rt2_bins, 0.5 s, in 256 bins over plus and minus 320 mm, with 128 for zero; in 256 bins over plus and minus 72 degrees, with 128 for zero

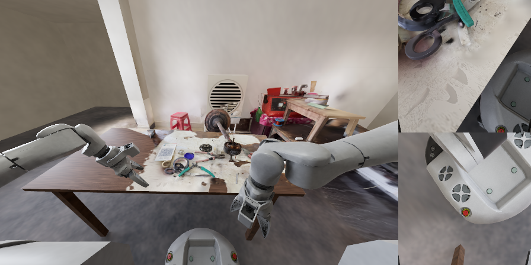R 100 -168 139, -1 -5 -100, 66 75 -4, 119. L 300 327 153, 24 -35 -91, -83 -55 0, 119. Base. Camera -109 27 667, 87 0 -50, 0 -100 0

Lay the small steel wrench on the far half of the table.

0 128 128 128 128 128 128 2 128 128 128 128 128 128 2 137 126 128
